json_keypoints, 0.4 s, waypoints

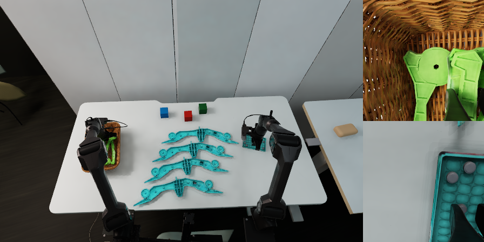R 393 -385 25, 0 -1 -100, 97 -24 0, 21. L 460 484 39, 13 11 -99, 3 -99 -10, 26. Camera -147 49 1095, 56 -2 -83, -6 -100 -2
{"right": {"points": [393.3, -384.5, 145.2, 373.6, -380.4, 25.2, 413.2, -390.1, 25.2]}, "left": {"points": [444.4, 470.8, 157.2, 460.6, 460.8, 36.5, 459.0, 506.8, 41.4]}}

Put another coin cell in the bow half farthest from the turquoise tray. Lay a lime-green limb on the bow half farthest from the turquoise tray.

{"right": {"points": [390.2, -383.3, 139.2, 370.6, -379.5, 19.1, 410.5, -389.4, 19.3]}, "left": {"points": [446.2, 471.4, 160.2, 463.6, 462.0, 39.6, 462.0, 507.5, 44.5]}}
